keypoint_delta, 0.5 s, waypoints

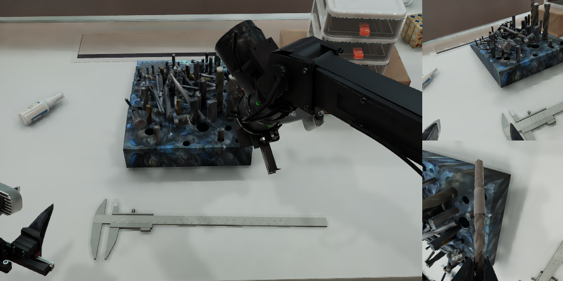R 55 559 520, -14 87 46, 26 48 -84, 9. L -245 555 371, 33 23 91, 92 14 -37, 55. Camera 718, 0 75 66, 100 -1 0

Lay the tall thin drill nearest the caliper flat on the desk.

R523559469529483526542472553 L516470568517600395571588448
